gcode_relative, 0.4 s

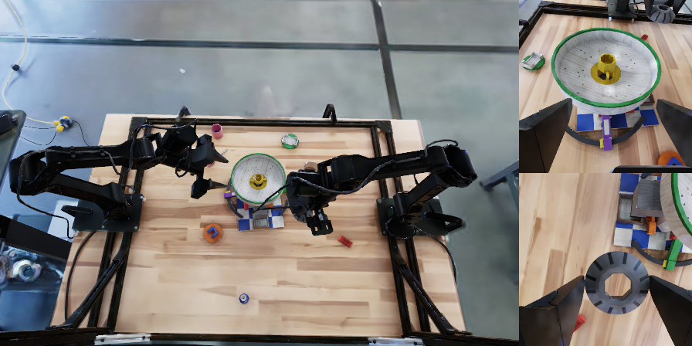R -35 -125 173, -6 25 -97, 98 21 -1, 58. L 76 112 183, -2 -82 -58, -100 -1 6, 79. Camera -314 6 1024, 42 0 -91, 1 -100 1

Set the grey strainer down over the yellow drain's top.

T1 G91 G1 X13.8 Y13.6 Z5.7 A-0.1 B0.0 C-1.2 S17.2
T2 G91 G1 X0.0 Y0.0 Z0.0 A0.0 B0.0 C0.0 S79.8
